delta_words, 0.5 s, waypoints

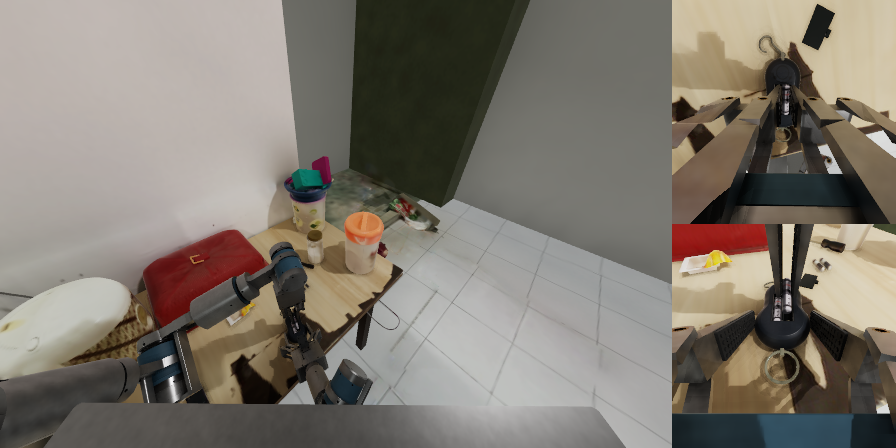R -134 758 368, -36 58 73, 90 0 44, 69. L -142 723 395, -4 100 8, 90 0 44, 9. Base. Camera 777, 0 61 79, 100 0 0

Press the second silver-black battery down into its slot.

R right 0 close 41 L right 3 away 8 tipaway 0 close 9 B500500500
